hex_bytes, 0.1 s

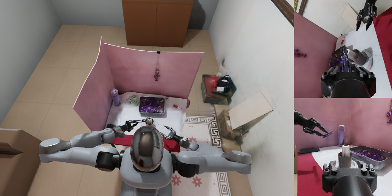R 136 1279 521, -76 18 62, 63 0 78, 67. L -77 1212 557, 68 45 57, 6 74 -66, 23. Camera 1381, 0 83 55, 100 0 0

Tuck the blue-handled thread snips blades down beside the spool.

800800800800800800546800800800801805A47FFF
